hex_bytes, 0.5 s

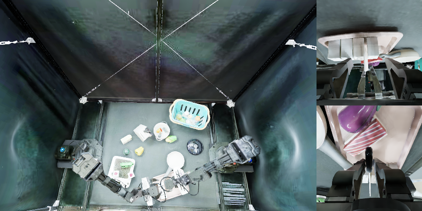R 118 1185 39, -37 92 -10, 29 2 -96, 10. L 26 1190 16, 75 60 26, -27 -7 96, 60. Camera 1244, 2 90 44, 100 -2 0

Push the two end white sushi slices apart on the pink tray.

7F075C7FD81880185BFFF7FD80180180D8127FB003
